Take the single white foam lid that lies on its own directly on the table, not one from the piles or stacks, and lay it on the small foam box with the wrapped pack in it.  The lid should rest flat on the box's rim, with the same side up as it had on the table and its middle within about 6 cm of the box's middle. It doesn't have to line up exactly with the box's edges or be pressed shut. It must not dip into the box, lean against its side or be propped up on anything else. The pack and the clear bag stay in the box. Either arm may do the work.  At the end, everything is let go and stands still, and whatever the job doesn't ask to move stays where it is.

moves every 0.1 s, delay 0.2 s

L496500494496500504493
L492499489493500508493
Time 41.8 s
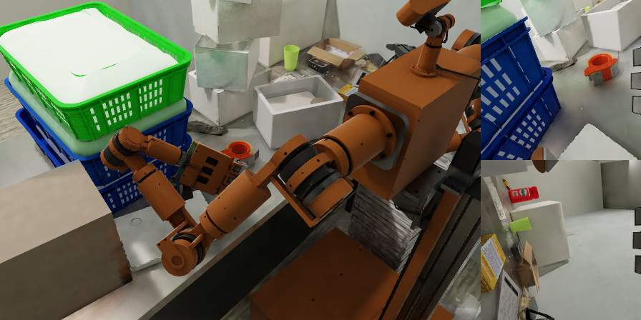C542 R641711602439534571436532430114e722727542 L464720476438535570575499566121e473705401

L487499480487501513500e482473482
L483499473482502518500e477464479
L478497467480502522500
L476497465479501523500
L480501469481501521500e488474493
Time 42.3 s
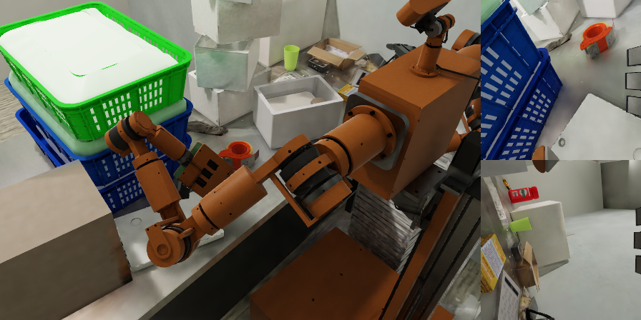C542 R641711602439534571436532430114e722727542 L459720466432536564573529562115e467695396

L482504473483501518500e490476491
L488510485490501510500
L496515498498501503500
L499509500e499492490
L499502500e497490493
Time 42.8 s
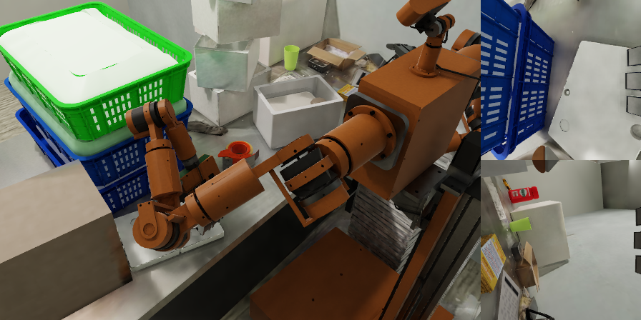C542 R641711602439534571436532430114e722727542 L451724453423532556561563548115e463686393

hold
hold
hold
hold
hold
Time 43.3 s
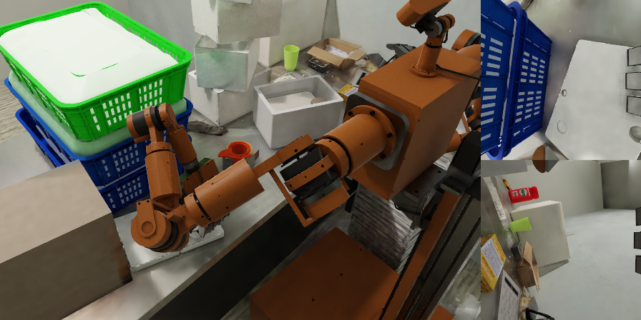C542 R641711602439534571436532430114e722727542 L451725453423532556561564547115e462685391

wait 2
L504507503499500501500
L508513506
L518513512499495501500e501504510
L527510517499490500500e501506519
L534506521500487499500
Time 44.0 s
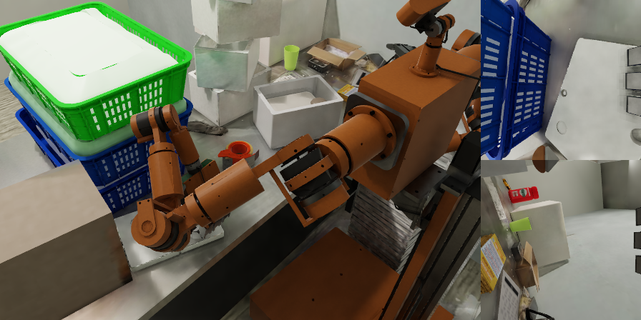C542 R641711602439534571436532430114e722727542 L452728454421531553558566548114e463687393

L538502522500484498500
L540501523500485498500
L540501521500485499500e508509531
L541501520501485499500e508508529
L541500520501486499500
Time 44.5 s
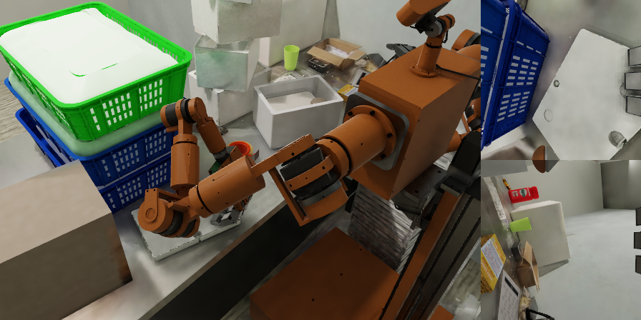C542 R641711602439534571436532430114e722727542 L471731464409533527542567561114e467694409

L541501518501485500500
L541500518501485501500
L541500518501486501500
L541500517501487501500
L541500516501487501500
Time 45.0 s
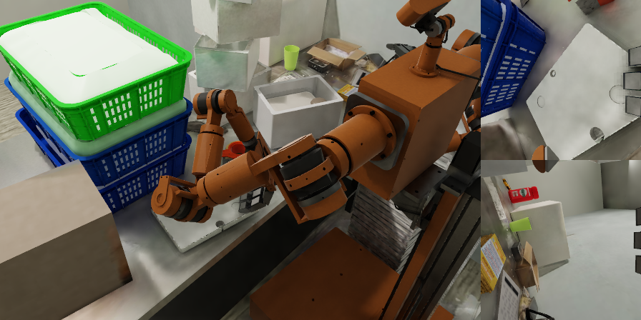C542 R641711602439534571436532430114e722727542 L495731473405532496519567572114e475700427

L541500516501486502500
L540500516501487502500
L540500516501487502500
L532499512500490502500
L524499510500493501500e512497517
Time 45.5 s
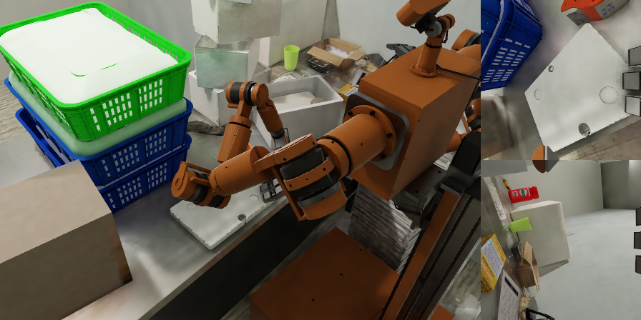C542 R641711602439534571436532430114e722727542 L517730481409529471497566575114e486703441

L512500505500496500500e504496508
L502500502
hold
hold
hold
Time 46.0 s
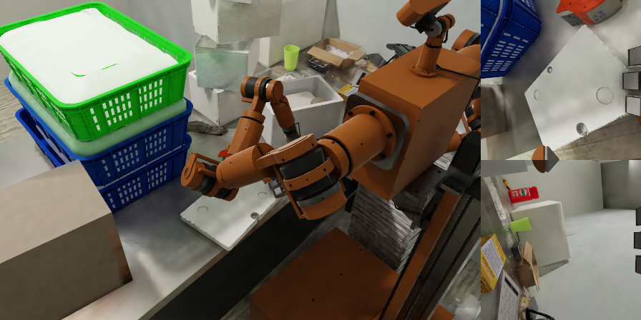C542 R641711602439534571436532430114e722727542 L523730484411528465492566574114e490702447

L498490499
L496480499
L478479498502503500500
L461481498504506500500
L447490496504508501500
L439499496504509500500
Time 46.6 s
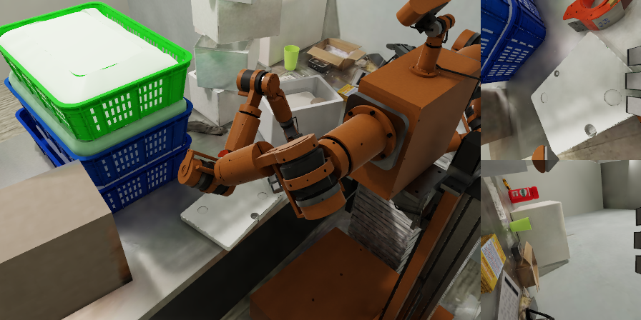C542 R641711602439534571436532430114e722727542 L518723483409530470496565576114e487700446

L438502495504508500500
L438502494505508500500
L438502494505508500500
L437502494504508500500
L437502494504508499500
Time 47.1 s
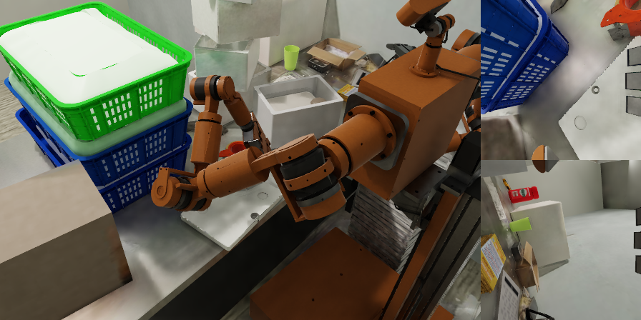C542 R641711602439534571436532430114e722727542 L485722482405531490510557582115e472694428

L438502494505509499500
L437503494505508500500
L437503494504508500500
L448510493503506500500
L458517492502504500500
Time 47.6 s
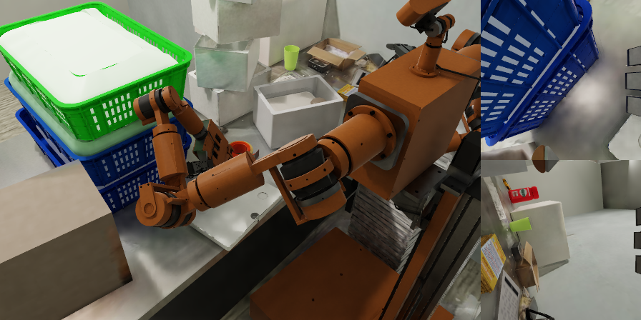C542 R641711602439534571436532430114e722727542 L448724481406532513527548584115e464688410

L474523491
L489526490
L503517487
L512507483
L518503478
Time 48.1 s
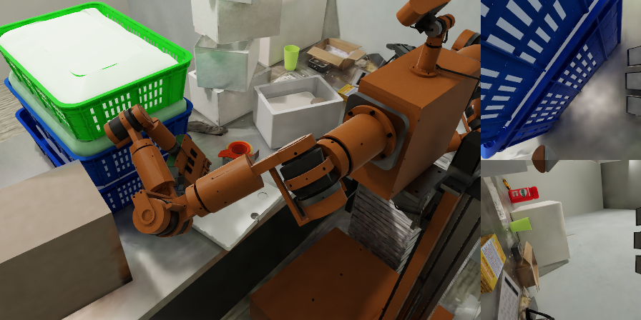C542 R641711602439534571436532430114e722727542 L436733477406531517530546584115e463687402

L521501475
L522501474
L522501474
L522500474
L522501473
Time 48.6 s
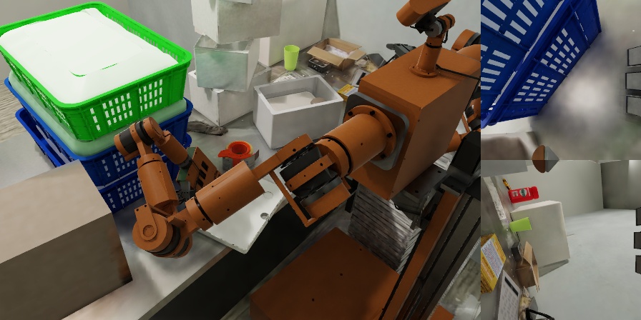C542 R641711602439534571436532430114e722727542 L446735465406531516530546584114e464687387

L518501477e504487471
L514501481e504487476
L509502491
L502501497
hold
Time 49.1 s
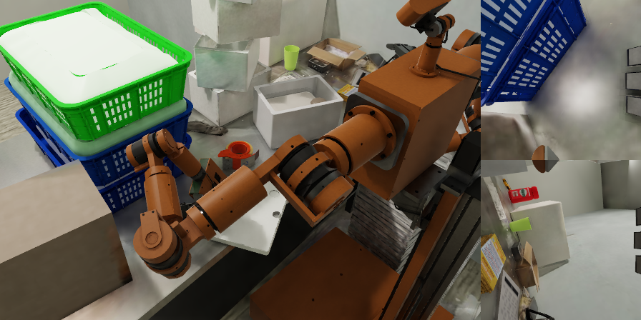C542 R641711602439534571436532430114e722727542 L455735453406531516530546584114e466680372

hold
hold
L498490500
L497480500
L504472489493502501494
L511469478485503501494
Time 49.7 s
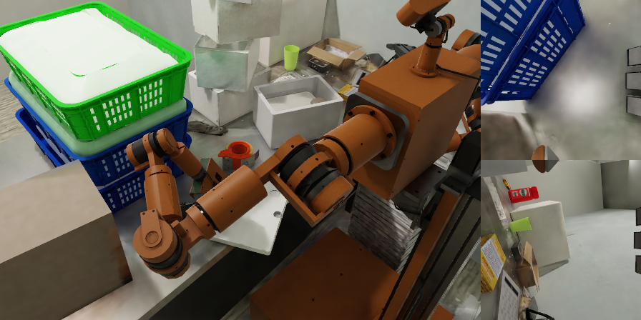C542 R641711602439534571436532430114e722727542 L455732453406531516530546583114e465679373

L522477468477504503491
L533489461471506504489
L538496461469506505489
L540499462468506506487
L542514470471509511489e512525541
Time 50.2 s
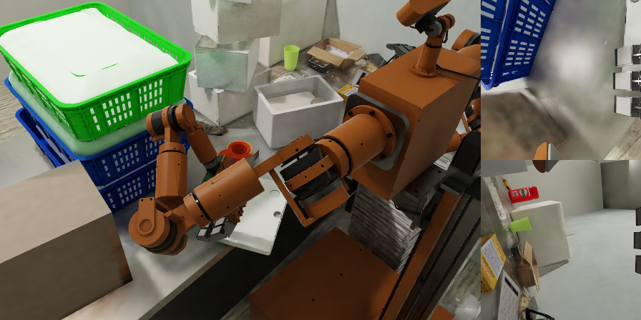C542 R641711602439534571436532430114e722727542 L468722433405531505529581551082e464685391

L543528476474512515487e520532537
L536535485483519516491
L531540493490527515489
L527539499495530513500
L523537503498531511500e522519519
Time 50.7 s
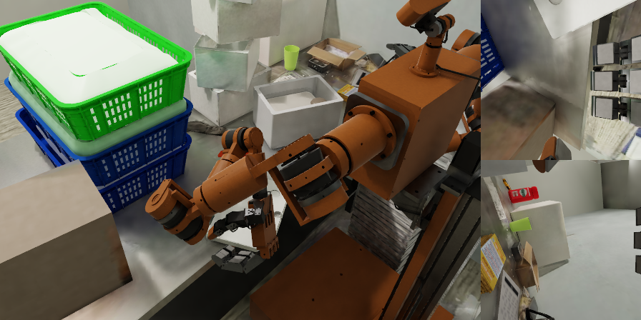C542 R641711602439534571436532430114e722727542 L488736421403509525511599509060e474702410

L521533507501532510500e517512524
L521531510502533508500
L522529511501532508500
L524527513501532509500
L524521514502529509500e532515525
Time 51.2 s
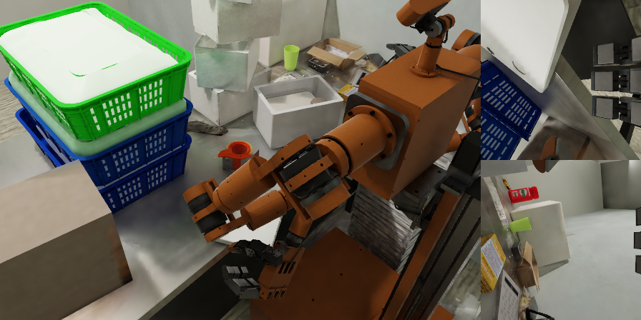C542 R641711602439534571436532430114e722727542 L498752424430495571498600505059e487713419

L523517513501526508500e530512524
L516512510500518505500
L511507506501511504500
L505503502500506502500
L502501501
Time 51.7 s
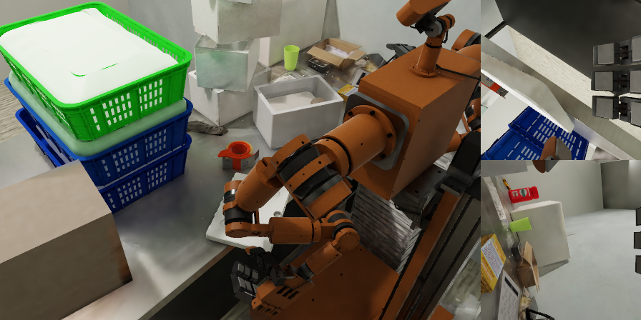C542 R641711602439534571436532430114e722727542 L509762429469487594488599510059e501720427

hold
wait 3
L500500508500500500496
L500500516
L500500522
L501501525500499500500
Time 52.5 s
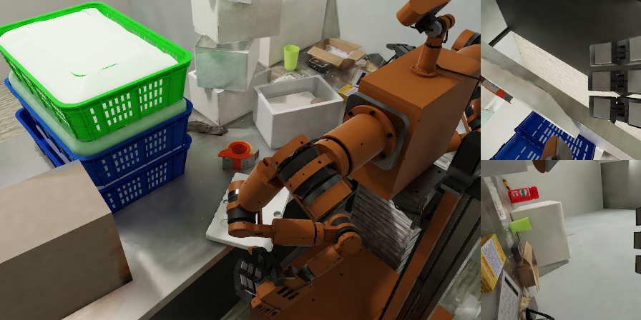C542 R641711602439534571436532430114e722727542 L510762433473487595488599510055e503720430

L501500523e503492523
L501500520e504491523
L500500512500500501475
L500499503500500501475
L500499500500500500475
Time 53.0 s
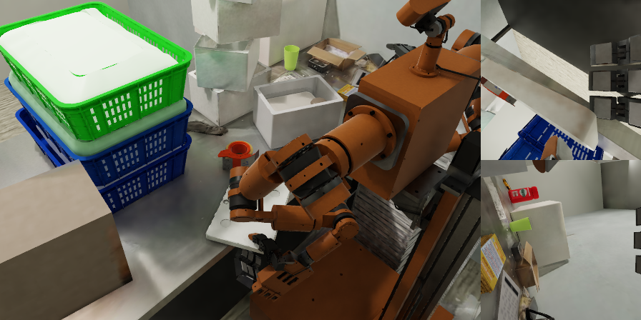C542 R641711602439534571436532430114e722727542 L511762443471487595487599510027e504717438

L500499500500500500472
Le501497506
Le501497506
L500496501
L498491502
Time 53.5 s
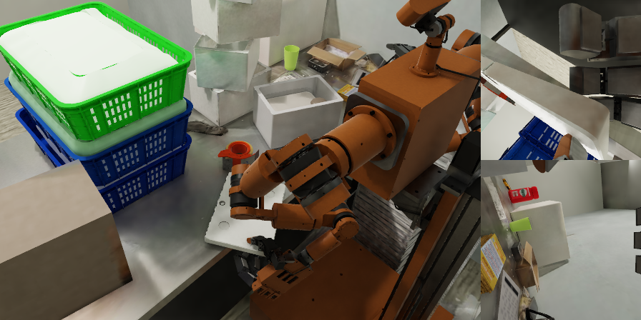C542 R641711602439534571436532430114e722727542 L511762443471487595487599510000e504716439

L497487503
L497484503
L498491501e499493510
L499498500e501495509
hold
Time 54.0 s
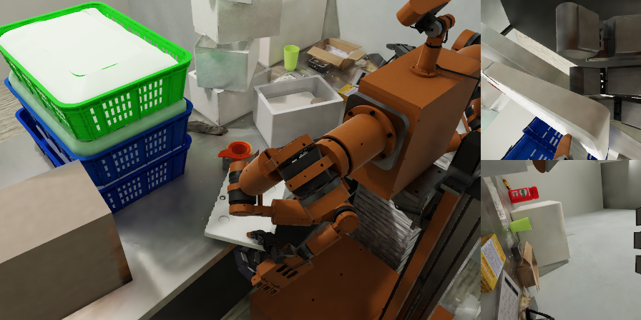C542 R641711602439534571436532430114e722727542 L510757444472487595487599509000e503715441

hold
hold
L494493495502496497500
L488487490504492494500
L480473493502493493500
L473461496500495493500e465466511
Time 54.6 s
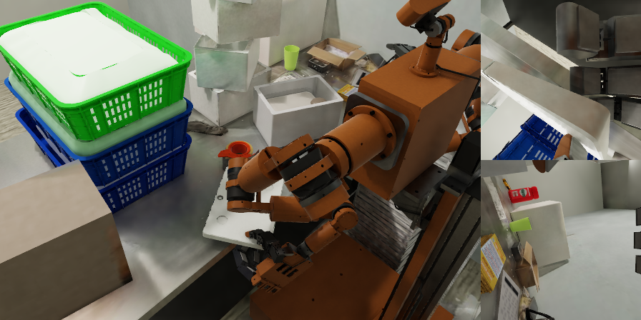C542 R641711602439534571436532430114e722727542 L509755444468486594490599511000e500712443

L470457511495502499500e470457523
L472457526490510504500
L475464539491514506500
L478473548492516506500
L488483554496515501500e488439528
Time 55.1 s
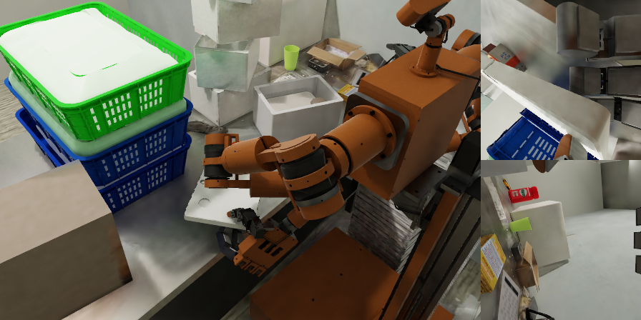C542 R641711602439534571436532430114e722727542 L494734452475497597492600501000e485692450

L497490557499513496500e489443520
L509492557505507490500
L519494555510501484500
L523490554515499482500e492495491
L524486552519496482500e493512488
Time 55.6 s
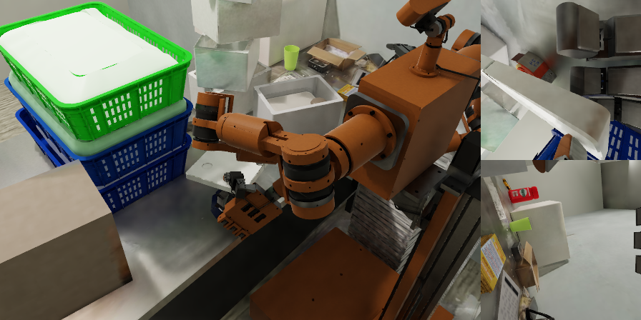C542 R641711602439534571436532430114e722727542 L495729479493498600502600503000e479670458

L522486551516502485500
L522487553512509489500
L520485554509516494500e492498491
L520484553507522498500e489503485
L517483551507524501500
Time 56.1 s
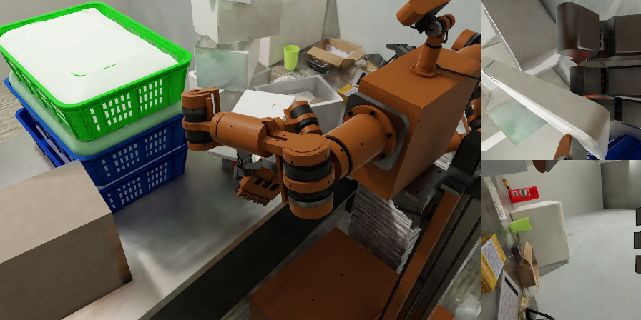C542 R641711602439534571436532430114e722727542 L508723508498474597531592525000e475667455

L519483551507527503500
L518483548507527506500e487502480
L518484545507527508500e489504481
L516487541506526510500
L515489539506526513500
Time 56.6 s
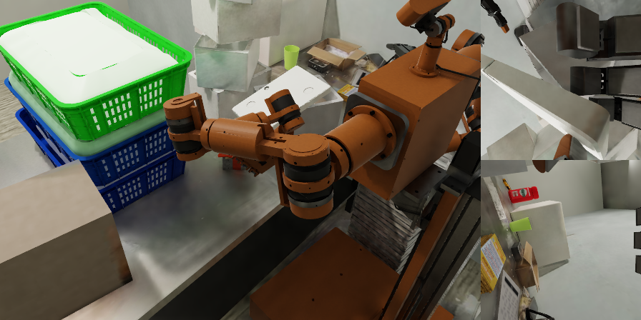C542 R641711602439534571436532430114e722727542 L519714535547465581536591518000e469666446

L509490541505525516500e497503493
L504492542504523517500e500505498
L493494548502516515500
L486496552499511514500
L487501542498505508500e514511518
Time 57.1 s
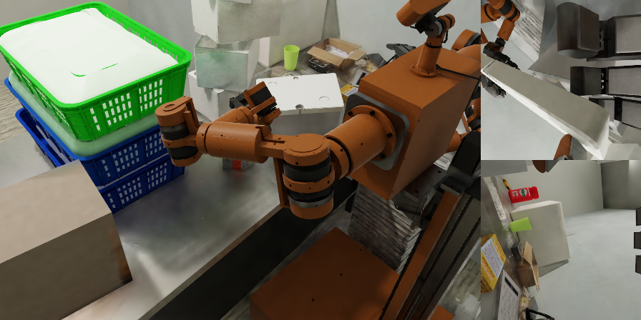C542 R641711602439534571436532430114e722727542 L522710560587483545514598512000e468667444

L493505532499501503500e514519515
L499511520
L503512512
L503512509e510524502
L503511508e511529500
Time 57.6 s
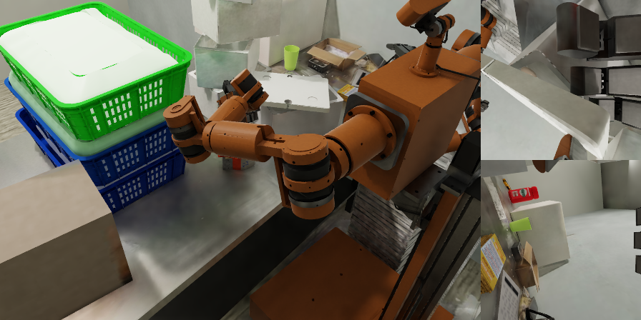C542 R641711602439534571436532430114e722727542 L518712576591492541505599510000e473671450

L502507504
L502503501
L502500500
L502500500
hold
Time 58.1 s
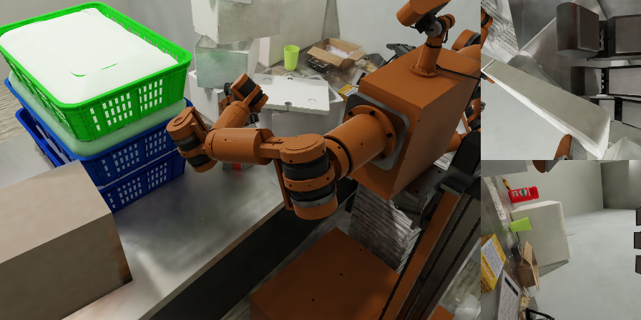C542 R641711602439534571436532430114e722727542 L519715578591491541505599509000e477680450

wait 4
L502503503
L503506507
L502506505500500500518e509519500
L501506501500500500518e508522496
L500509499500500499527
L501509499500500499523
L497507499500500500519
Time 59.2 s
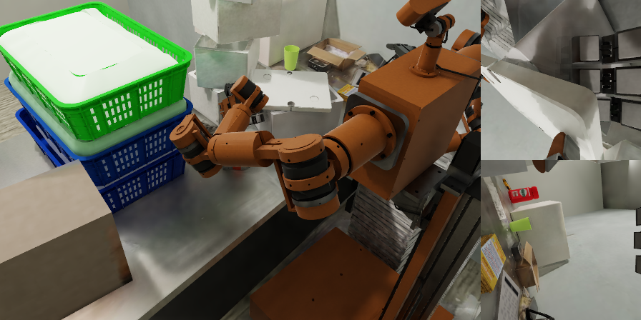C542 R641711602439534571436532430114e722727542 L520718580591491541506599510036e479685450

L494505499500500500512e503513494
L483502497e499512489
L474501494
L468498493
L465495493
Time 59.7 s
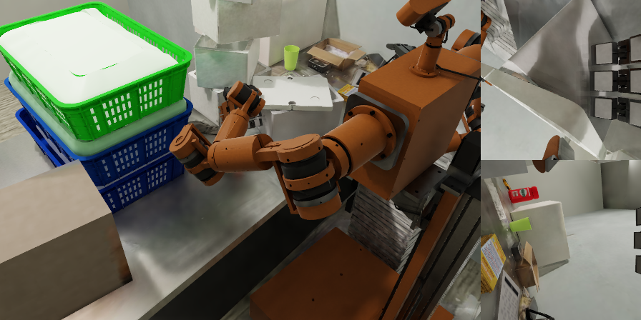C542 R641711602439534571436532430114e722727542 L515720579591490540507599510055e479689447

L471494494
L477493496e496504490
L487496498e500507495
L496499499
hold
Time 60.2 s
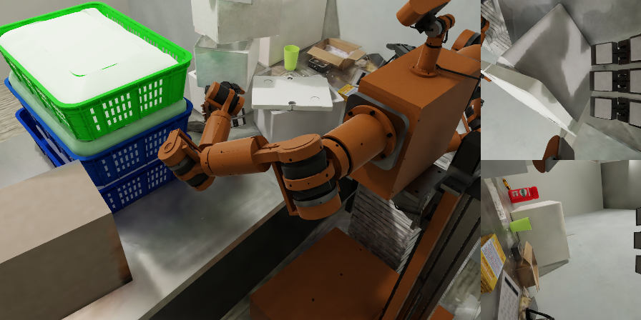C542 R641711602439534571436532430114e722727542 L500716577591490541506599511055e474687442

hold
hold
hold
hold
hold
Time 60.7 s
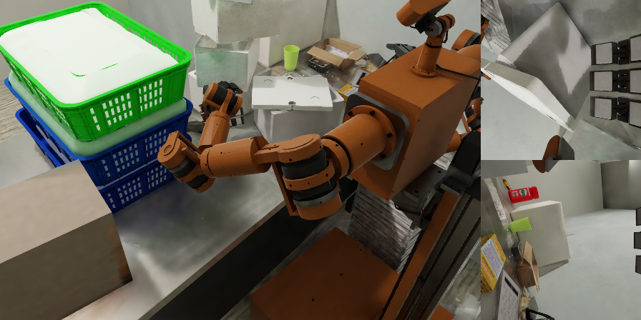C542 R641711602439534571436532430114e722727542 L501716577591490541506599511055e474688441

hold
hold
hold
hold
hold
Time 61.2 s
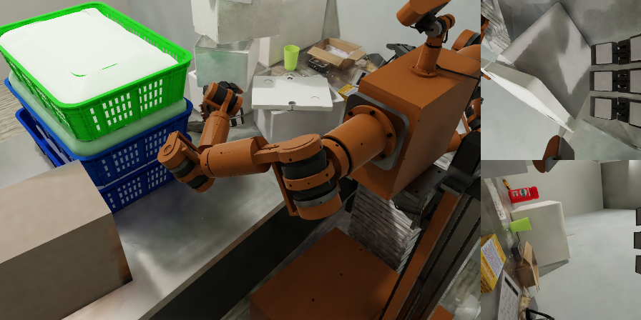C542 R641711602439534571436532430114e722727542 L501716577591490541506599511055e474688441

hold
hold
hold
hold
hold
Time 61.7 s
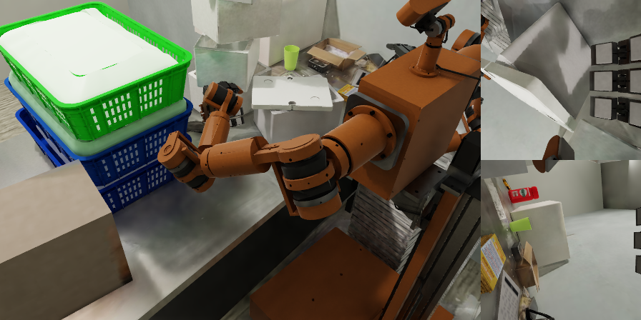C542 R641711602439534571436532430114e722727542 L501716577591490541506599511055e474688441

done
